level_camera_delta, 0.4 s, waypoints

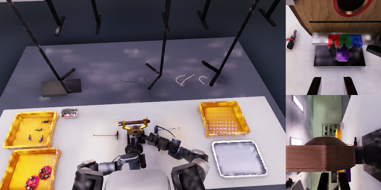R -15 1204 466, -93 0 36, 0 100 0, 11. L -74 1225 404, -7 72 70, 100 1 8, 29. Camera 1317, -1 82 57, 100 1 0

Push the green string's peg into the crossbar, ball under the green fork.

R500500500500500500499 L478524490500500501500
